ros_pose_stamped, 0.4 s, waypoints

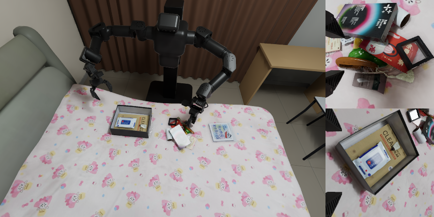R 450 -432 274, 23 41 -88, 86 -50 0, 108. L 479 248 96, 22 -7 -97, -84 50 -23, 63. Camera 1249 140 1185, -64 -10 -76, -16 99 0
right_pose: {position: {x: 0.4504, y: -0.4323, z: 0.2743}, orientation: {x: -0.842, y: -0.483, z: -0.209, w: 0.122}}
right_gripper: {position: 0.1077}
left_pose: {position: {x: 0.4791, y: 0.2483, z: 0.0958}, orientation: {x: -0.493, y: 0.862, z: -0.086, w: 0.080}}
left_gripper: {position: 0.0633}

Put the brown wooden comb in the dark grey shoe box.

right_pose: {position: {x: 0.4503, y: -0.4325, z: 0.2742}, orientation: {x: -0.842, y: -0.483, z: -0.209, w: 0.122}}
right_gripper: {position: 0.1075}
left_pose: {position: {x: 0.4828, y: 0.2781, z: 0.0530}, orientation: {x: -0.466, y: 0.877, z: -0.062, w: 0.098}}
left_gripper: {position: 0.0632}
